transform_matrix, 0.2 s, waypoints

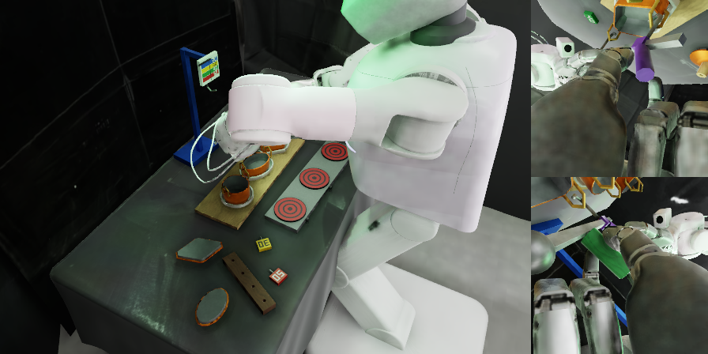R 419 -109 129, 15 82 -56, -99 13 -7, 16, tips -41 -84 196, -40 -108 195, -24 -79 95, -4 -82 90, 15 -87 80. L 457 -4 139, -13 -56 -82, 94 -34 9, 32, tips -47 76 196, -45 117 196, -25 78 98, -4 80 93, 15 85 83. Camera -16 879 870, 32 -66 -68, -90 -43 -2
right matrix: -0.018 -0.988 0.151 0.419 -0.562 0.135 0.816 -0.109 -0.827 -0.070 -0.557 0.129; gripper: 0.016; thumb: -0.041 -0.084 0.196; index: -0.040 -0.108 0.195; middle: -0.024 -0.079 0.095; ring: -0.004 -0.082 0.090; little: 0.015 -0.087 0.080
left matrix: 0.328 0.936 -0.130 0.457 0.752 -0.342 -0.564 -0.004 -0.572 0.087 -0.816 0.139; gripper: 0.032; thumb: -0.047 0.076 0.196; index: -0.045 0.117 0.196; middle: -0.025 0.078 0.098; ring: -0.004 0.080 0.093; little: 0.015 0.085 0.083

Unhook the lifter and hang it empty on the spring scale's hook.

right matrix: -0.008 -0.989 0.148 0.419 -0.567 0.127 0.814 -0.109 -0.824 -0.078 -0.561 0.130; gripper: 0.000; thumb: -0.041 -0.083 0.196
left matrix: 0.329 0.934 -0.142 0.457 0.751 -0.350 -0.560 -0.006 -0.572 0.078 -0.816 0.137; gripper: 0.034
